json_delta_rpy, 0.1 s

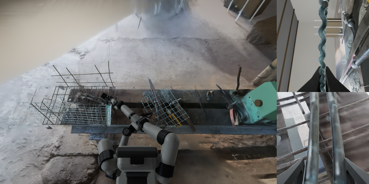R 536 305 42, 30 76 -58, 93 -38 -1, 51. L 382 -118 121, 61 -79 -1, -1 0 -100, 5. Camera -123 4 1231, 54 -1 -84, 0 -100 1

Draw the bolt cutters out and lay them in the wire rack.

{"right": {"rotation": {"roll": 0.1, "pitch": 0.2, "yaw": -0.1}, "grip": 0.18}, "left": {"grip": 0.00}}
